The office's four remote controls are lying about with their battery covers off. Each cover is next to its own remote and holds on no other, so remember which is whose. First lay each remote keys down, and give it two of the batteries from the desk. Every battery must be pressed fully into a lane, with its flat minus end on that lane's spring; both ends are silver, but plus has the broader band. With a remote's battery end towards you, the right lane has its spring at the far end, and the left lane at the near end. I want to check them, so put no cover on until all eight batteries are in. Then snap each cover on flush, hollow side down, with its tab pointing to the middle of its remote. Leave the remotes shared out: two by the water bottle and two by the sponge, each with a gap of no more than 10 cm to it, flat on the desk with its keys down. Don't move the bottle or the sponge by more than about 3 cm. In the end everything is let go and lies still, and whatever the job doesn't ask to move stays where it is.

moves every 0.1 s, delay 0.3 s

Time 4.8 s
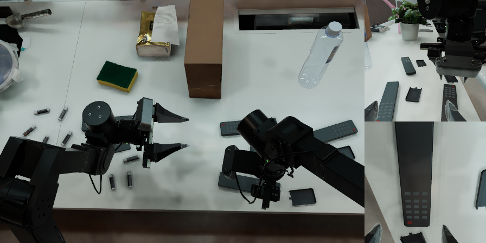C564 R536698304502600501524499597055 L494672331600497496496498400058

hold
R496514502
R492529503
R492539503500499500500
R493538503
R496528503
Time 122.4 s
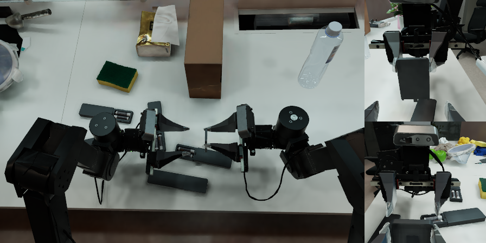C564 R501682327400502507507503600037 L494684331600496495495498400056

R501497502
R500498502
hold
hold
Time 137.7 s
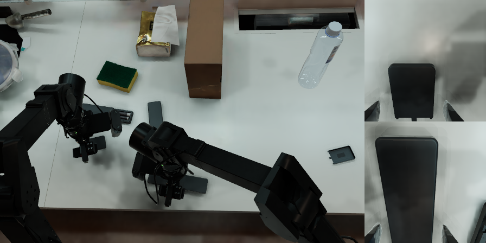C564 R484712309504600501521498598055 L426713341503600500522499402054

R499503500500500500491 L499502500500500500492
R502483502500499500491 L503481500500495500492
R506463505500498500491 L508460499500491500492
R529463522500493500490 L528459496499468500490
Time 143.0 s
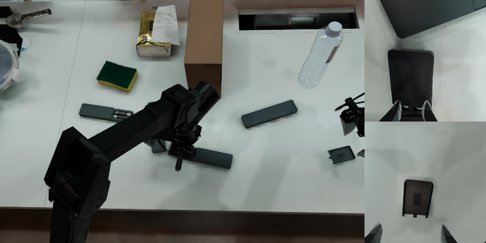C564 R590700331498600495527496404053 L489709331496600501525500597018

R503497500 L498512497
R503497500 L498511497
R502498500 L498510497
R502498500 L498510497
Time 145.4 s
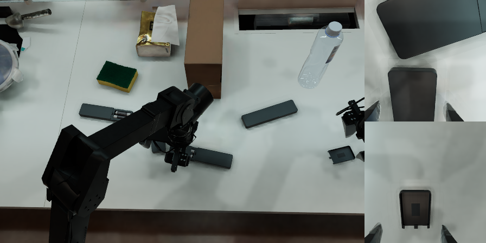C564 R592702331500600496522496403053 L486711332495600500524501597054

L502497500500500499474
L502496500500500499484
L502496501501500499492
L501496501500500499492
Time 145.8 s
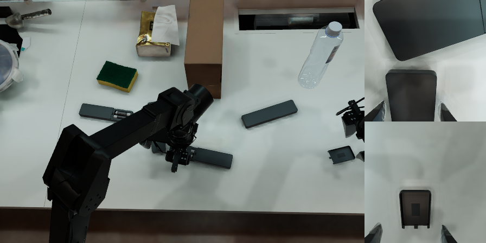C564 R592702331500600496522496403053 L486712332495600500524501597038

L501497501500500499492
L501491500
L501485500
L507480499
L513479498
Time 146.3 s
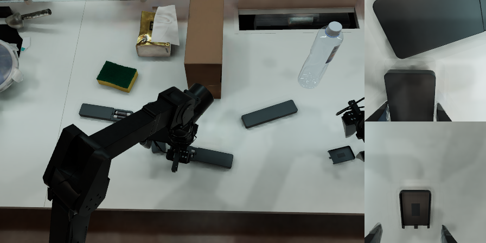C564 R592702331500600496522496403053 L487711332495600500524502597038

L513486496
L511492495
L504498497
hold
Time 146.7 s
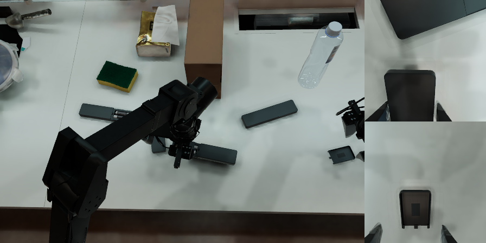C564 R592702331500600496522496403053 L490704332497600501524500597038

hold
hold
hold
hold
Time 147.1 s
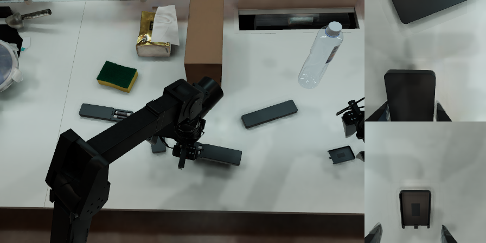C564 R592702331500600496522496403053 L491704331496600500524501597038

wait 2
L500507500
L500514500
L500518500
L501518501
L501513501
L500510501
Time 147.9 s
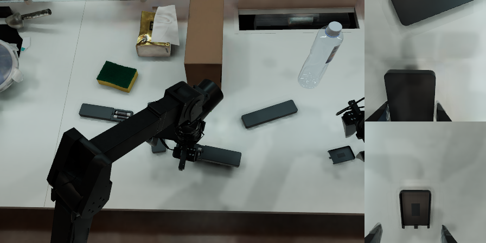C564 R592702331500600496522496403053 L491707331495600499524502597038

L500506501
L500504501
L500502500501500500514
L500502500501501500511
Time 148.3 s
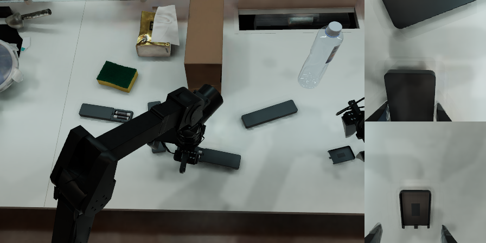C564 R592702331500600496522496403053 L492711331496600500524501597038

L499500500500500500507
L499498500
L499497500
L500496500
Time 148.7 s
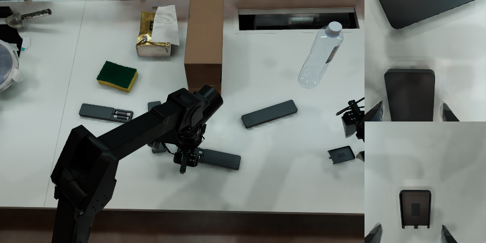C564 R592702331500600496522496403053 L492712331496600500524501597048

L500497500
hold
hold
hold
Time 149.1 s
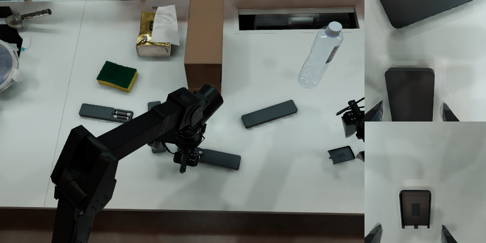C564 R592702331500600496522496403053 L492711331496600500524501597048

L500499500501501500481
L500499500501501500481
L499499500500500500488
L499500501500500500492
L500500500500500500492
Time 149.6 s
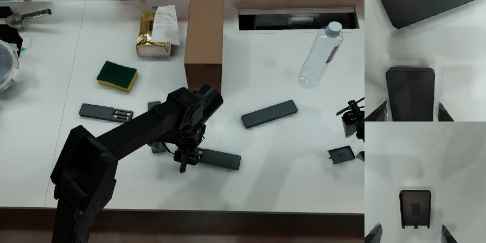C564 R592702331500600496522496403053 L492711331496600500524501597037

L500500500500500500492
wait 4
L500494500
L500487500
L507482498
L513481497500499500490
L513487496
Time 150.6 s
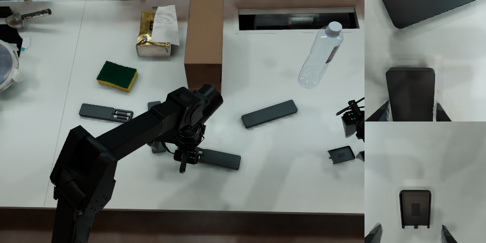C564 R592702331500600496522496403053 L492709331496600500524501597037

L510494495
L504500496
L501502498
L500502499
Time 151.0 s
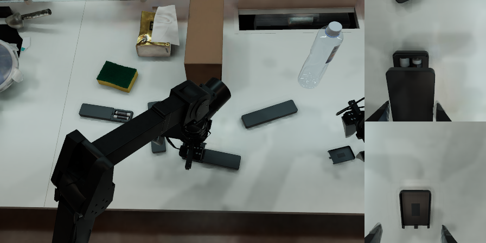C564 R592702331500600496522496403053 L496703331497600501524500597037

L500502500
L500502500
L500503500
L500502499
hold
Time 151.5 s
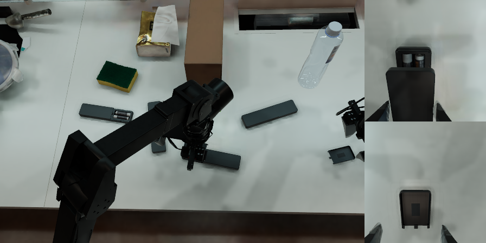C564 R592702331500600496522496403053 L496703330496600501523500597037

hold
hold
L498509500
L496516500
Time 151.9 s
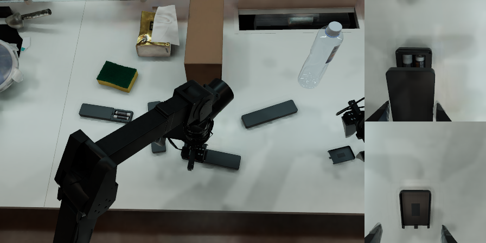C564 R592702331500600496522496403053 L496703330496600500523501597037

L496516501
L499511502
L501506502
L500503501
L499502501
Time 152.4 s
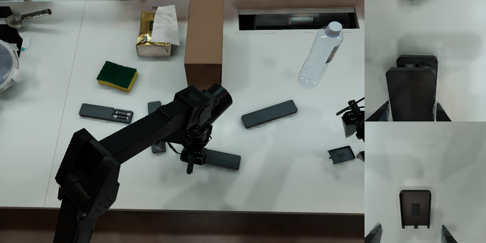C564 R592702331500600496522496403053 L496708329496600500523501597037

hold
hold
hold
hold
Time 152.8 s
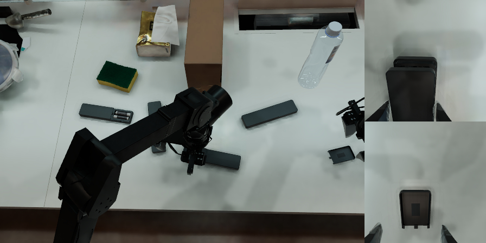C564 R592702331500600496522496403053 L496709329496600500523501597037

hold
hold
L499500501
L499500502
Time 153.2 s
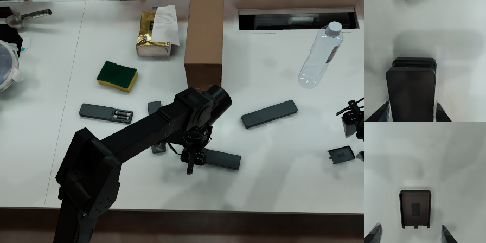C564 R592702331500600496522496403053 L496709330496600500523501597037

L499500502
hold
L500501500
L500502500
L500503500
L500504500
L500503500500501500514
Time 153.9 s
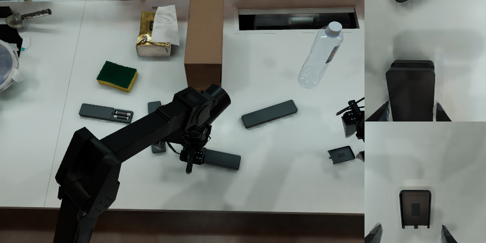C564 R592702331500600496522496403053 L495709330496600500523501597037

L500503500500501500514
L500502500500500500511
L500501500
L499488499
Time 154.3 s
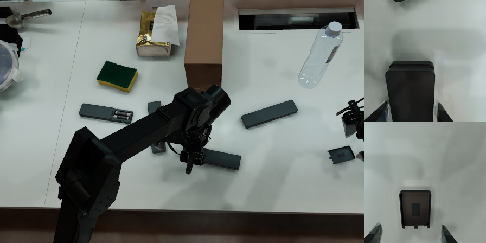C564 R592702331500600496522496403053 L495710330496600500524500597048

L499476499
L498482499500500501489
L496494499500500500489
L497506500500500500471
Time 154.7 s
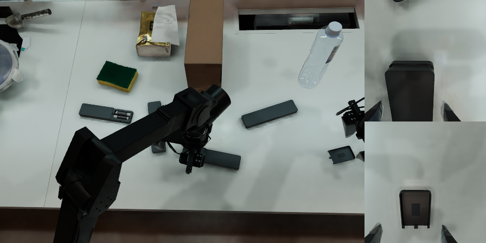C564 R592702331500600496522496403053 L495707330496600500524501597050

L501509502500500500477
L501508501501500499487
L498510498
L497509496
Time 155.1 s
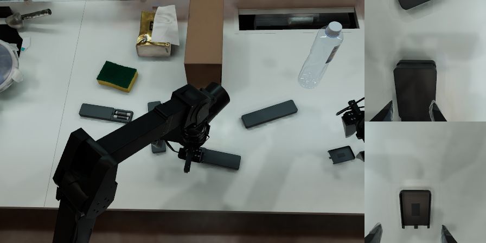C564 R592702331500600496522496403053 L494707330495600500524501597019

L497508496
L497510496
L497512496
L498509498
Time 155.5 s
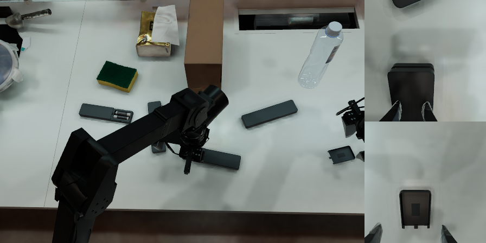C564 R592702331500600496522496403053 L494709330497600502524498597018

L498508498
L498508498
L498508498
L498508497
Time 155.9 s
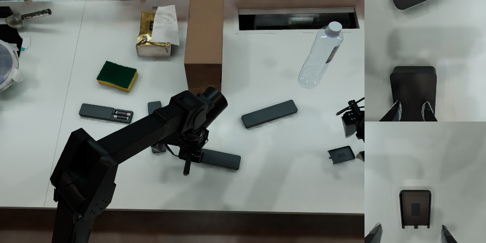C564 R592702331500600496522496403053 L494710330497600502524499597018

L498508497
L498508498
L498508498
R501510500 L498488498498504500500
R502520500 L498468498498507498500
R503527500 L498465497501525488539
R503528501 L499470498504541477539
R502522501 L500482500509551473526
R501518501 L503489502514554471507
R501512500500500500474 L505489502521553470500
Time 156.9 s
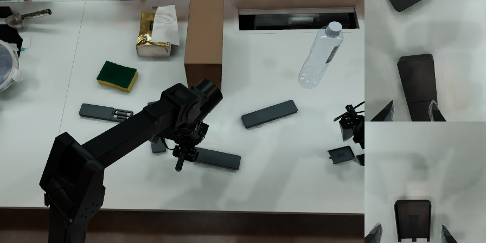C564 R592709331500600496522496402053 L493701329510599500547495588050

R501508499499500500474 L506488502525552469500
R501503498499500500485 L506486503530549469500
R501502497498500500492 L505486503534547469500
R496480496498496502492 L505486503539543469500
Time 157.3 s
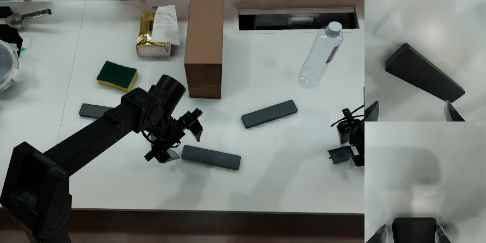C564 R592713332500600497522498402037 L492699330545589500581459541056

R492459496498492505492 L505485502542540469500
R468457497502472516490 L505483503546536469500
R446469496505454525490 L504482503549533468500
R432482494510443531490 L504481502552528468500
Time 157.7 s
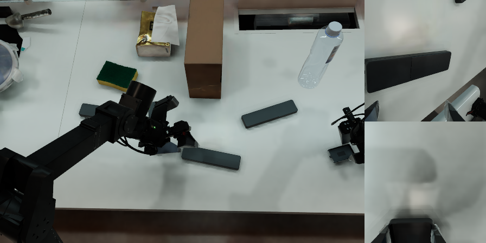C564 R591706332498600497525497403037 L493696330575566500565427478056

R433485496516442532490 L503481502554524468500
R434486497524444532490 L502483501554519470500
R433487497529446532490 L500482502555515470500
R433486498535450533490 L500482501548510475500
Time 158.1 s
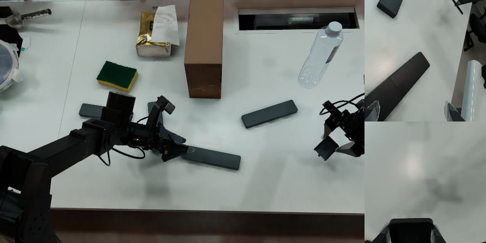C564 R569696331467594498573524436037 L494691331594533499520440423056

R433484501540453533490 L500482500540506479500
R434484501545458533490 L500485499524504487500
R434483501549462534490 L500488497512502494500
R435482501553468534490 L500492498504501498500
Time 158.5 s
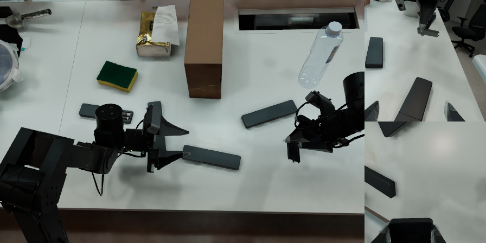C564 R545690328434575500575566504037 L494688331600502497497488401056

R435480502556473534490 L500497498
R436478503559479534490 L500497499
R438476503560483534490 L500498499
R449477503552489529490 L500498499
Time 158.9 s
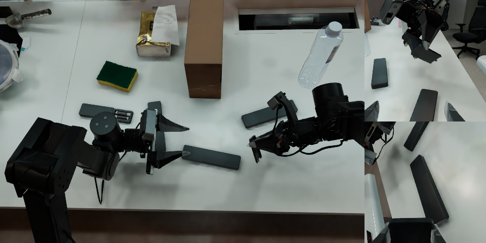C564 R522688326410544505534563570037 L494685331600497496496497400056

R460478501543494524490
R479483500525498514490
R493490499511500506490
R500496500503500502490
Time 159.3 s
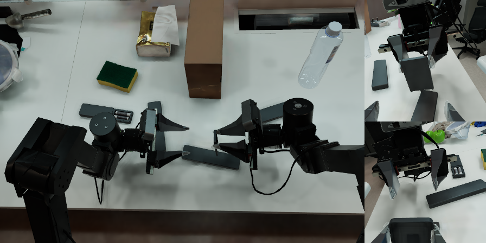C564 R503684327401507507508511599037 L494685331600496496496498400056

hold
hold
hold
hold
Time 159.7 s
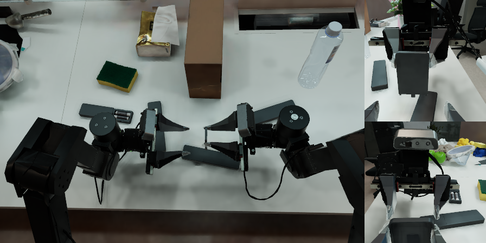C564 R501681328400502507507502600037 L494685331600496496496498400056

hold
hold
hold
L511503499
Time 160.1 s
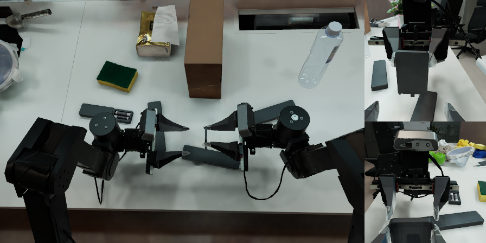C564 R501681328400501507507502600037 L494685331600496496496498400056

L522506499
L528506500
L527505501
L518503503
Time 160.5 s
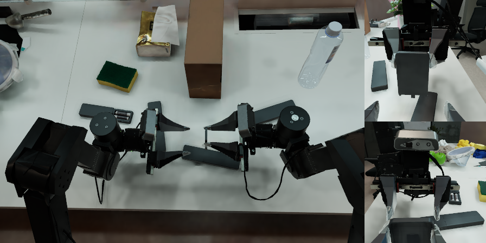C564 R501681327400501507507502600037 L497685330600496495495499400056

L511503502
L505503501499500501473
L502503502499499501473
R500500501500501500507 L501504501499500500483
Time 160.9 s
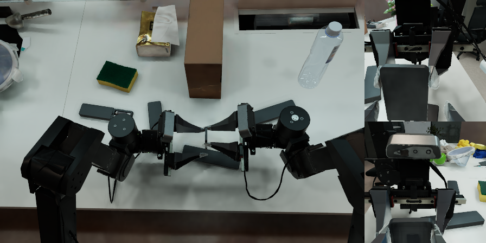C564 R501681327400501507507502600037 L505686329600496494494499400056

R500500502 L500503500499500500492
R500499502500501500520 L500503500500500500492
R500499502500501500519 L500502500500500501492
R514502500499500489511 L479503504500500506490
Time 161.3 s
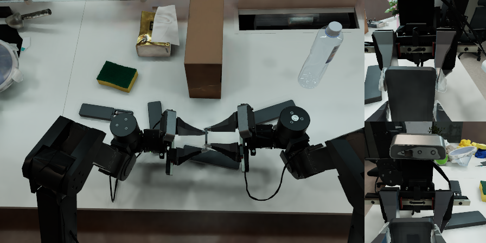C564 R501682327400501506506502600037 L505686330600496496495498400037

R527506499497500479500 L458504508501500512490
R520514496494501459500 L452508521503498521490
R507518491493499467500 L461508512502502525490
R501523484491499457500 L451512512501503538490
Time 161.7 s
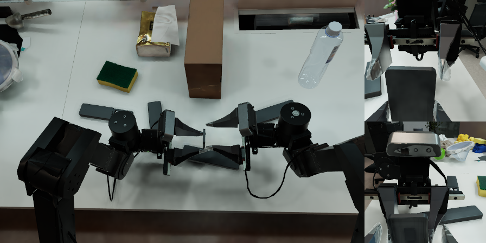C564 R505681329401513509509502600054 L498686333600503496496499400037

R500523488491502447500 L438514516502505548490
R499521489491504437500 L427515522503505556490
R504524487491506435500 L426517522501507558490
R508525487491508434500 L426514524500506558490
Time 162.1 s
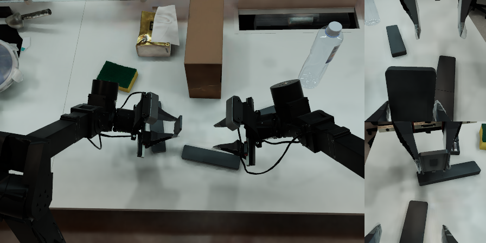C564 R506686329422562508514505599054 L481688344590545499496505400037

R510525488493508449500 L428513525499506555490
R512526489495506464500 L428514525498505554490
R512516493497504481500 L450523515497504537490
R507504496498502492500 L472530505497502521490
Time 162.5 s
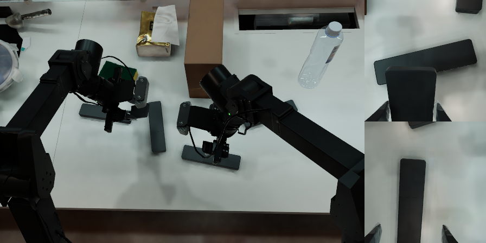C564 R504694327487599504521499598054 L454694358538593500486505401037

R502497496 L490520500498501508490
R501498496 L497507500500501503490
R502500495
R502500495 L499499498
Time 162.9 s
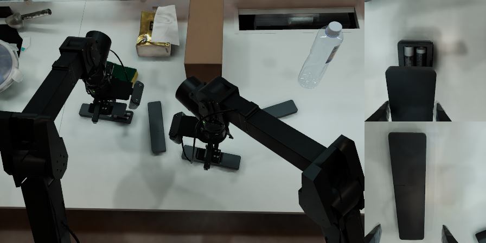C564 R507698326502600502524497597054 L440704362504600497482498402037

R501500496 L499498498
R500500497 L499497498
R499500498 L500497498
L500498499
